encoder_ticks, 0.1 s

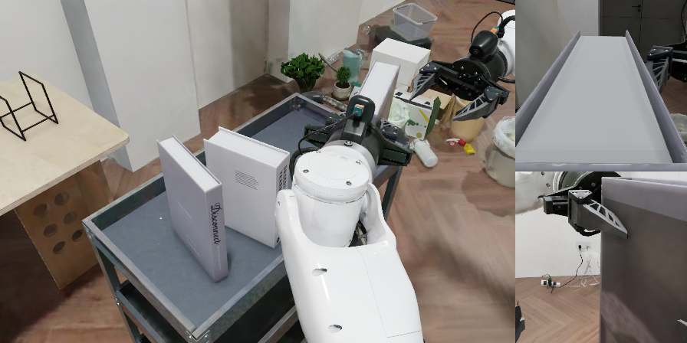R joints -56 -47 75 -88 38 23 79, 444 -97 287, 6 99 -16, 100 -7 -1, 78. L joints 49 -39 -56 -103 -57 26 -38, 488 40 298, 36 -92 -18, -93 -37 0, 41. Camera 219 536 678, 53 -52 -67, -69 -72 0
1415,1508,2897,1052,2481,2315,2947,78,2605,1609,1414,878,1400,2346,1619,41

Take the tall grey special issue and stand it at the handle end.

1479,1500,2859,1089,2478,2319,2989,78,2598,1637,1413,936,1413,2288,1437,0
